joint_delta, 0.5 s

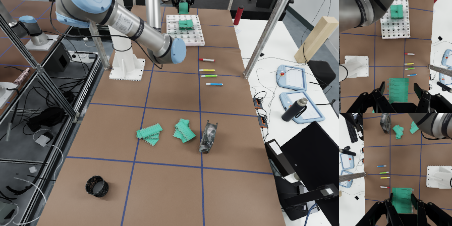R joints 44 -16 111 -144 115 147, 432 -26 504, 12 5 -99, -99 1 -12, 59. L joints -49 -161 -116 -34 -119 -147, 432 70 512, 11 -5 -99, 99 -1 11, 88. Camera 419 -1140 1004, -3 57 -82, 100 7 1

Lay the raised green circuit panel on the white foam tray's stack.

R500500500500500500467 L509504499485508483485
